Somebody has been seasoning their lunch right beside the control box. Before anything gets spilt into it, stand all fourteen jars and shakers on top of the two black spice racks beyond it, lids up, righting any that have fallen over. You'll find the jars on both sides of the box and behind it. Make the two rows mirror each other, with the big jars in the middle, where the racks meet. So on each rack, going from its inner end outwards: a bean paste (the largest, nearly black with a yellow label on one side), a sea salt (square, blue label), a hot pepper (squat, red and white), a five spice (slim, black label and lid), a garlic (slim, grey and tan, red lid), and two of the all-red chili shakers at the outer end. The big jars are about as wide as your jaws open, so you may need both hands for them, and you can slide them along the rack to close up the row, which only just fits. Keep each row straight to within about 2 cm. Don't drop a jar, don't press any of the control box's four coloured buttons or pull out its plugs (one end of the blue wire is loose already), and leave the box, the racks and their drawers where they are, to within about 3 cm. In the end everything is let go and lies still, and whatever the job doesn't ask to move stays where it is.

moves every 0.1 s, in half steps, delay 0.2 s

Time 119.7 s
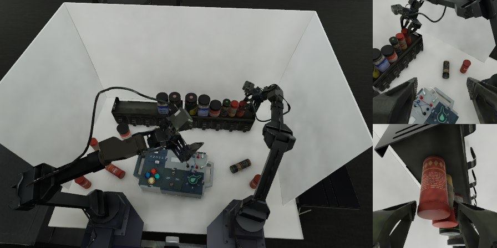C557 R576732426448582523460501408053 L508655336573554542550500413066

R504480497
R509462496
R522434489
R535410485504498497500
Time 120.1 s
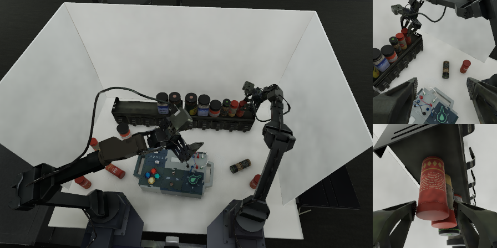C557 R576732426447582522460500408053 L508655336573554542550500413066

R543414457507486490500
R546430429508472484500
R542468386507456479507
R535496356503444477507
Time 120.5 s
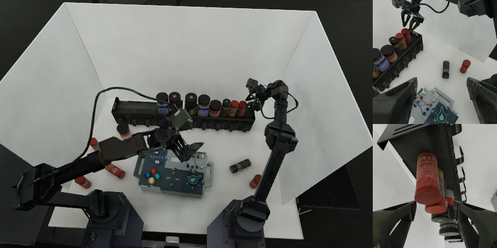C557 R579723421448583518467500406053 L508655336573554542550500413066

R531514338502442479510
R529524334501444480507
R528532332499446484500
R524536330498448487500
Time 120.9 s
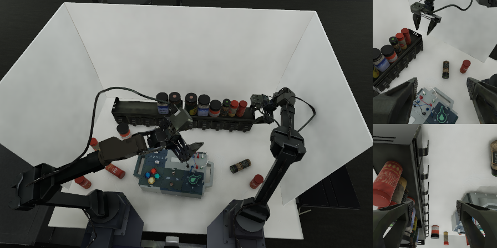C557 R583724396454589502503504400063 L508655336573554542550500413066

R524536330497450489500
R521540328493452492500
R520546330490454493500
R518550333489456494500
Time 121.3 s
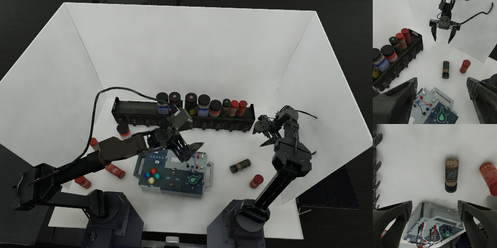C557 R587730367462592487537503407065 L508655336573554542550500413066

R517554357492456498500
R515556381495456502500
R510548417496466503500
R507540445499474502500
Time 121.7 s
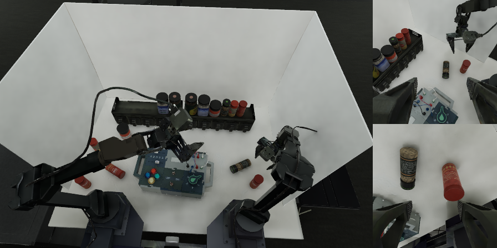C557 R589738342469592475563500422065 L508655336573554542550500413066

R503526468499486502500
R503514481
R503506486
R505504487
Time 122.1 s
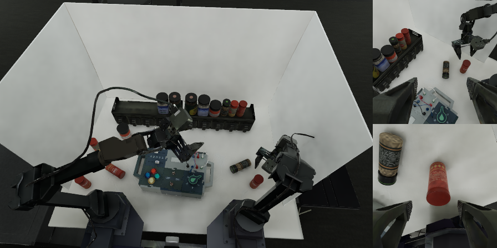C557 R590744335472592471573501432065 L508655336573554542550500413066

R503506486
R503504490
R501502494
hold
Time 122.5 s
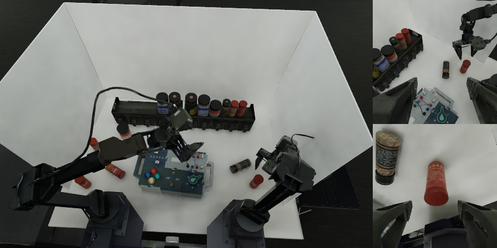C557 R590744333472591471574501432065 L508655336573554542550500413066

R499502497
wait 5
R494516494
R490532488
R485548485
R482554483
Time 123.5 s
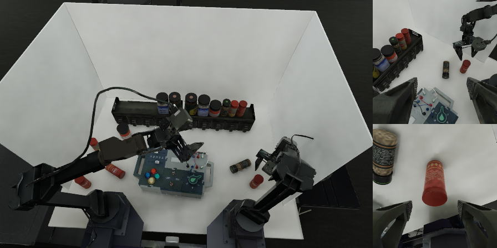C557 R590746332472591470574500432065 L508655336573554542550500413066

R485548485
R485540490
R489524494
R494510499
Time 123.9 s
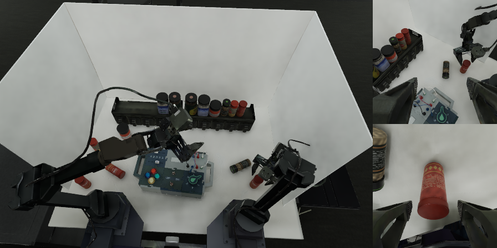C557 R588754329472591470573500432065 L508655336573554542550500413066

R496502500
R495502502
R495502502500498500460
R496500500500498500460
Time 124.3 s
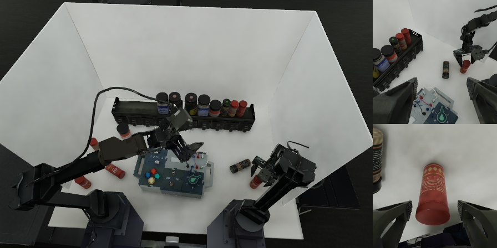C557 R587756329472591470573500432065 L508655336573554542550500413066

R497500501500500500460
R498500499500500500460
R498500499500500500460
R499500502500500500460
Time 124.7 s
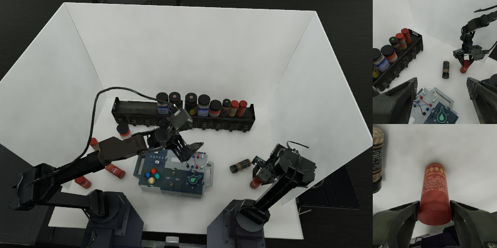C557 R587756329472591470573500432041 L508655336573554542550500413066

R499478502
R497454501
R502428526501508498490
R507412551501514498490
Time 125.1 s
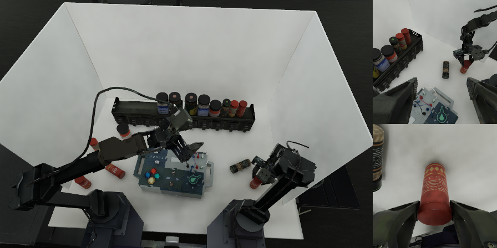C557 R586755328471591469574500432041 L508655336573554542550500413066

R512410601503524499490
R514412636504530500490
R513420659504532500490
R511426667502532501490
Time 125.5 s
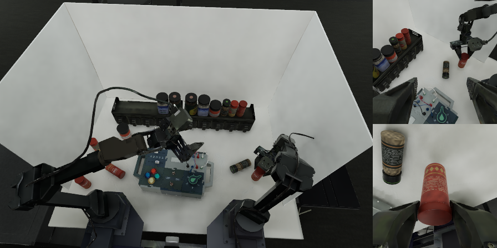C557 R586742338468590471566499425041 L508655336573554542550500413066

R509430672502534501490
R508432669504536500490
R506432668504540500490
R504430667505544498490
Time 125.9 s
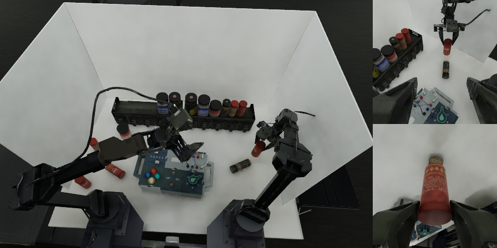C557 R588730366463590478548498412041 L508655336573554542550500413066

R506432664505552498490
R506434659506560497490
R512442653506570497490
R516450649509576496490
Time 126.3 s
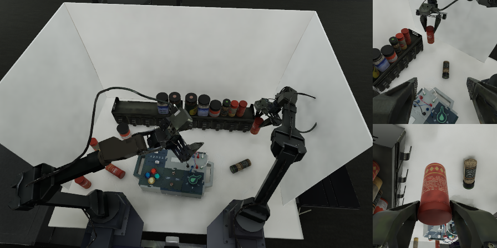C557 R589722394459591489519497402041 L508655336573554542550500413066

R515468626510570498490
R514482607512562499490
R508494574512540502490
R503502549512522502490
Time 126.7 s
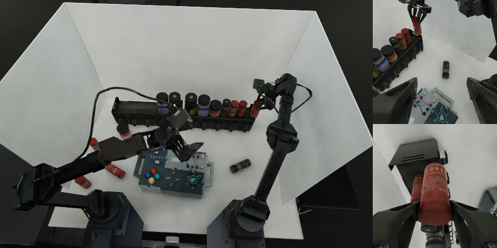C557 R591719417461592507474496404041 L508655336573554542550500413066

R498490529511510501490
R498478517509506500490
R499474511507502499490
R499472511509502500490
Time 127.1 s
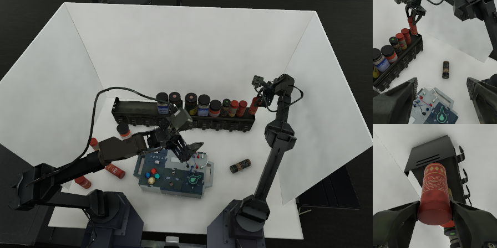C557 R591723424462591514461497408041 L508655336573554542550500413066

R502474510507502499490
R503472508507502499490
R501472507507500499490
R500478504
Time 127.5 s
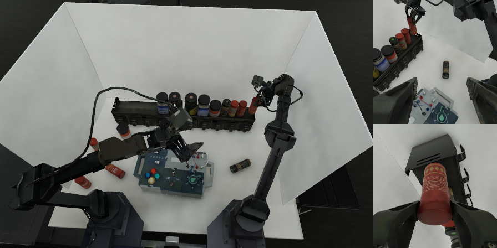C557 R591723425461591515460498408041 L508655336573554542550500413066

R501480503
R501484503
R501486503
R503488499
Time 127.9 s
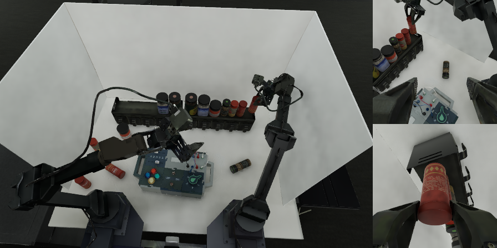C557 R591722425461591516460499408041 L508655336573554542550500413066

R500492500
hold
hold
hold
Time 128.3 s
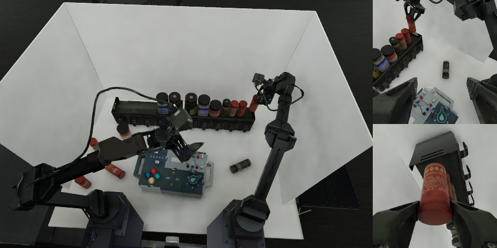C557 R591720426462591517460500408041 L508655336573554542550500413066

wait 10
R494510499
R487514500
R482516500
R478512502
R486504501
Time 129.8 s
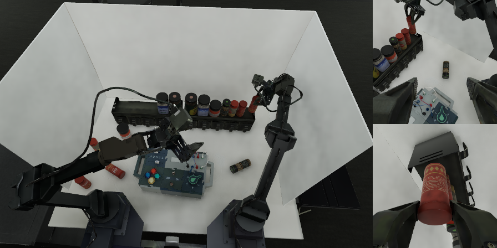C557 R591722426461591517459500409041 L508655336573554542550500413066

R493498501
R496496498
R498496499
R500518500
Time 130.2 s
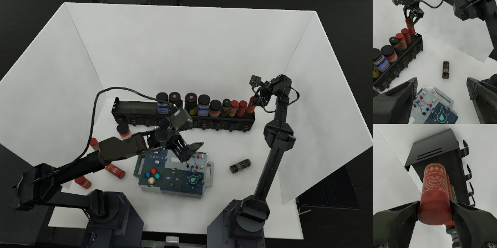C557 R589724426461591517459500409041 L508655336573554542550500413066

R500538500
R500550500
R498554499
R497534501
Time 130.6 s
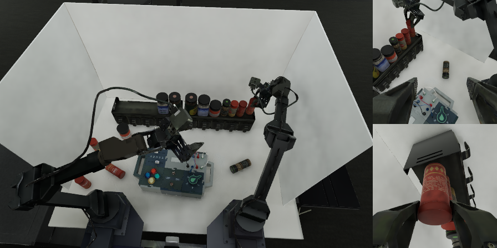C557 R589728426462591517460500408041 L508655336573554542550500413066

R496522498
R499514497
R496512498
R499512497
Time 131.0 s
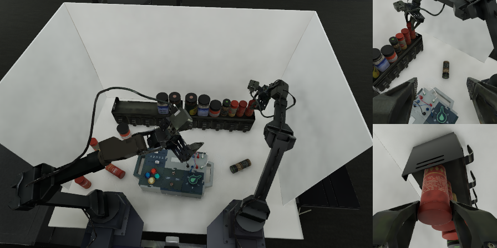C557 R589732426462591518460501408041 L508655336573554542550500413066

R499510497
R499510497
R500508500
R498508499
R498508499
R500508500
R500506500
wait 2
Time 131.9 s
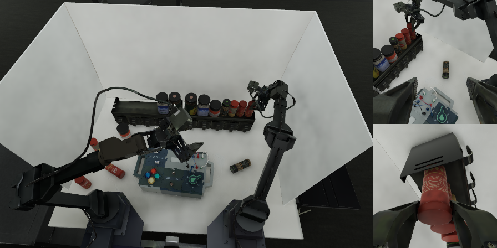C557 R588733426462591517460501408041 L508655336573554542550500413066

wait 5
R500498500500500500514
R499498502500500500512
R500496500500500500511
hold
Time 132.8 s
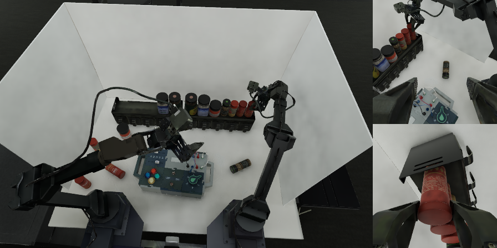C557 R588733426461591517460500408047 L508655336573554542550500413066

R502496501
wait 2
R505480498 L487514511496498507500
R511462497 L472530524494496515500
R520432488499502497500 L440560550488492532500
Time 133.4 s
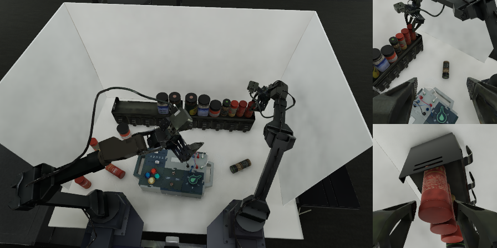C557 R588733426461591517460500408053 L508655336573554542549500413066

R532410483499506493500 L414584568484490543500
R531384453494528486500 L394604577479490552500
R529366427489548478500 L384612579478492554500
R516372405492564480507 L380614577475494552500
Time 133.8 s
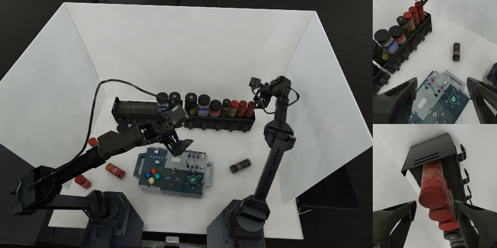C557 R590724423463592515458498409053 L498664344560569540551505414066

R503388395497570480507 L379614574473496547500
R492402396508572484509 L379612572471498541500
R489412397516570486506 L375610570471500537500
R489420397528566490505 L374606567472500528500
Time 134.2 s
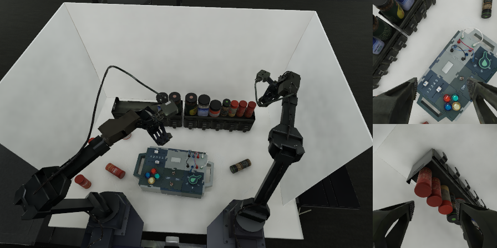C557 R593702408482596522426501433060 L477683358534589531550511414066

R492424396536562492500 L373606564473500522500
R492428399544558494500 L372604563476500512500
R491432401549556497500 L371602561478500507500
R491436401555552502500 L372600562483496498500
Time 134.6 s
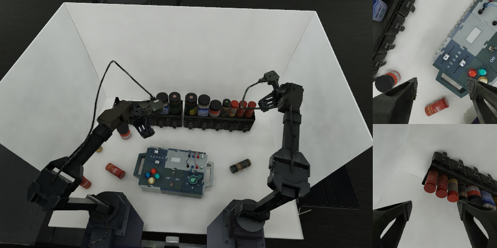C557 R590686390501590543406515470066 L455702371518597517546506412066

R491438405561546505500 L371602561488496493500
R495442407564542507500 L372602559496492486500
R494446409568536509500 L372598559503490481500
R494458422562526508500 L375598556509484478500
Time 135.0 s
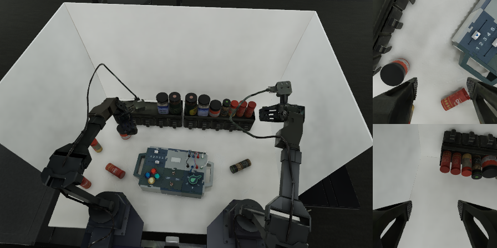C557 R588671372517569570402516508066 L433720383518598508545499411066

R495468436554520506500 L378600555515478476500
R499484459537514504500 L399596546516476479500
R500496475525508500500 L420590537515476481500
R503510495510504498500 L452568522512482486500
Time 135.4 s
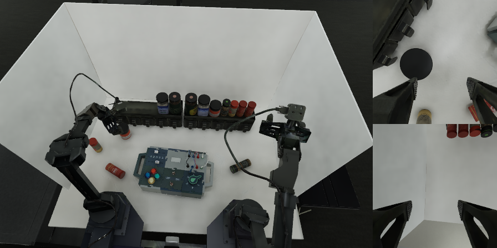C557 R586660357528537589404503529066 L411738394529594516551499414066

R505518507 L476550512507488490500
R507524513 L492524503503492495500
R507526513493500501500 L498508499
R507526513493502501500
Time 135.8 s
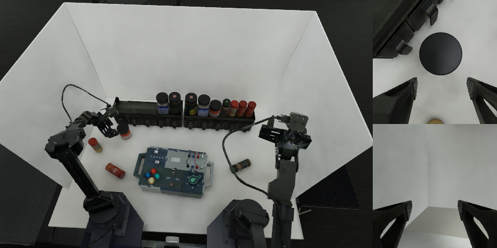C557 R585657354529528592405500531066 L402750398533591525559501419066

R509526514493502501500 L500498496
R508520511493502501500 L500496496
R505510507 L501496494
R503508504 L498496495
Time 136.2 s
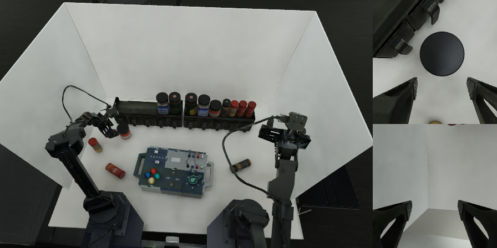C557 R586659355529529591405500531066 L402751398533591525559501420066

R502504501 L497496496
L497494501
L500496500
L502494501
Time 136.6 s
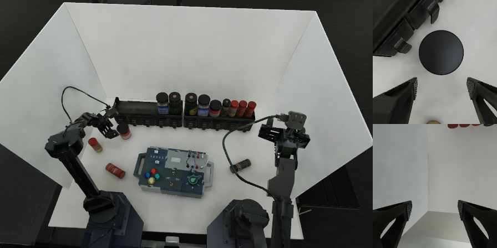C557 R586660356529531591405501531066 L402751398534591525560500420066

L500494500
L502496501
hold
hold
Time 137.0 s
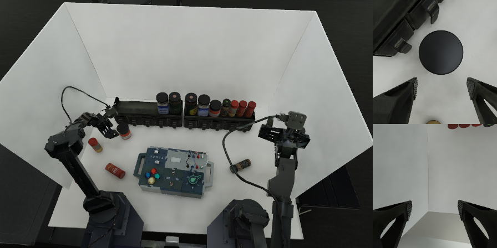C557 R586660355529531590405501531066 L402751398534591525560500420066

hold
L502520501
L501540503
L501564503
L505582503
L516572508
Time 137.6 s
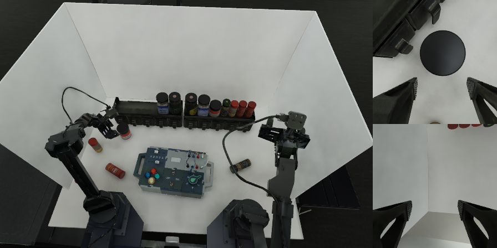C557 R586660355529531590405500531066 L402753398533590527560501420066

L527558514
L537538520
L539524525
L533514527
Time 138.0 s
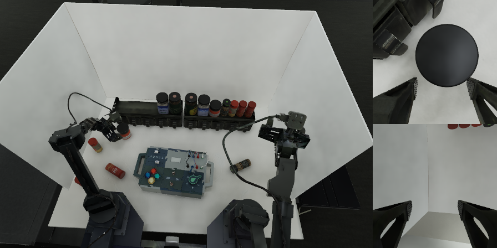C557 R586660355529531590405501531066 L404763400533591526561500421066

L531510528
L527508526
L524508524
L515510515
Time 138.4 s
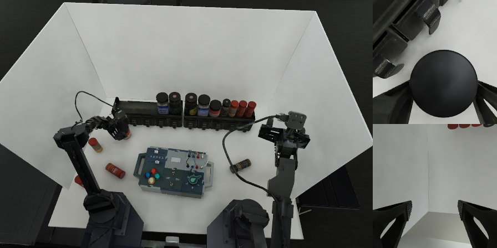C557 R586660355529531590405501531066 L410765403534591526560500420066

L508508511
L502508505
L502508505
L502506505
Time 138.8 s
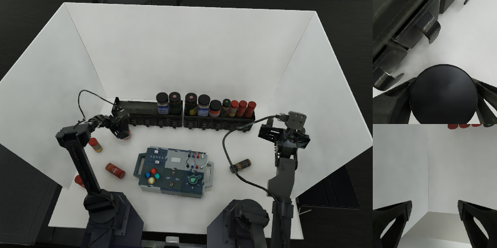C557 R586660355529531590405501531066 L412765405534591526560500420066

L501506507
L502504505500502500460
L503502504500502500460
L503502499500502500460
L503504499500500500460
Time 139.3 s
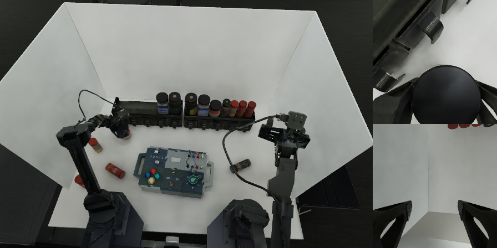C557 R586660355529531590405501531066 L412766406534591526560500420061

L503502499500500500460
L501484498
L501464498
L505436496498504499490
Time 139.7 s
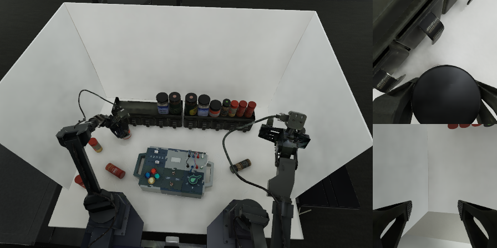C557 R586660355529531590405501531066 L412766406534591526560500420061

L504410497499506497490
L514386496500530500490
L527374492502554501490
L540370501504574502490
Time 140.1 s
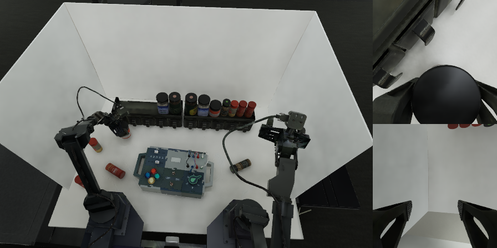C557 R586660355529531590405501531066 L413758404536591520557496418061

L550374513508582502490
L561372530509578500490
L568374543507570499490
L575400567505544498490
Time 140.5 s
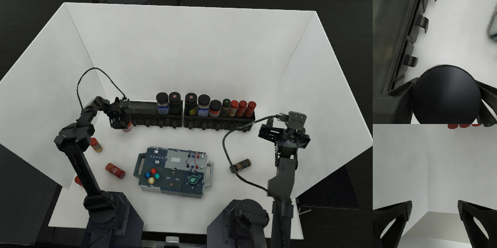C557 R586660355529531590405501531066 L421739404542591504517497401061

L578428584503524499490
L579456598503498499490
L580470606503482499490
L569490595503474499490
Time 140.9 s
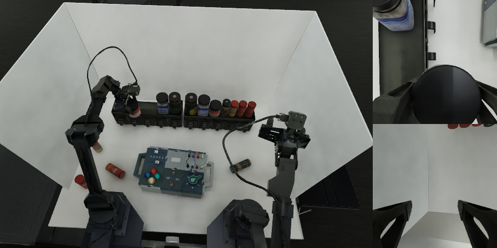C557 R586660355529531590405501531066 L434724417542591495492499400061

L563502583505472498490
L539514555504480500490
L520514535505488498490
L504502518505494498490
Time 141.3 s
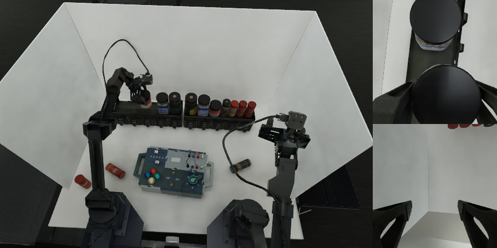C557 R586660355529531590405501531066 L447726432542591500506498400061

L501488512505496498490
L498480508
L497480505
L497478505
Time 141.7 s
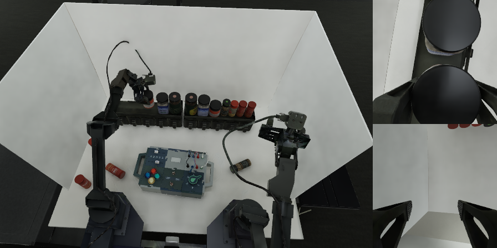C557 R586660355529531590405501531066 L449730434542591502509498400061

L500480504
L500480504
L498482504
L498486504
L497488501
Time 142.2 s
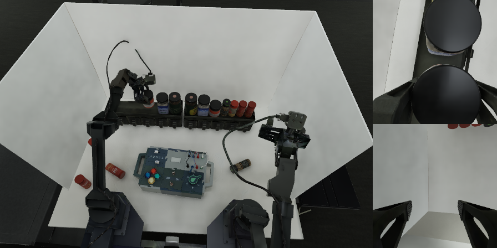C557 R586660355529531590405501531066 L449729435542591503509499400061

L497488501
L497488501
L498492499
L497494501
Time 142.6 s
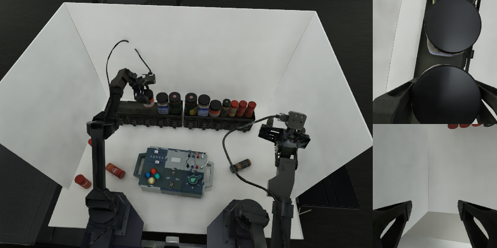C557 R586660355529531590405501531066 L449728435542591503509499400061

L497496501
hold
hold
hold
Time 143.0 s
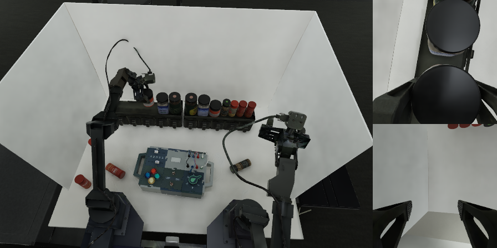C557 R586660355529531590405501531066 L449727435542590504510500400061

hold
L507516499
L513534500
L518552500
L517568498
L518572496
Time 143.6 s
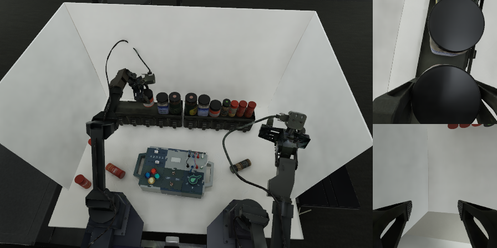C557 R586660355529531590405501531066 L449729436542590506511501401061

L516578495
L518572491493504501490
L521564491493502501490
L519550490493502501490
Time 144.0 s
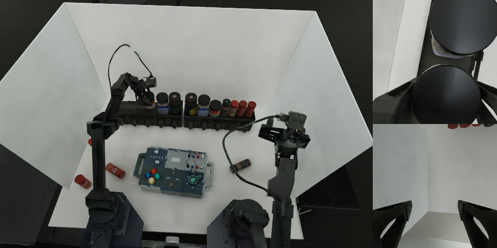C557 R586660355529531590405501531066 L450736437543590508512503401061

L515540490495504502490
L510538489493504501490
L508538489493502501490
L507536490493502501490
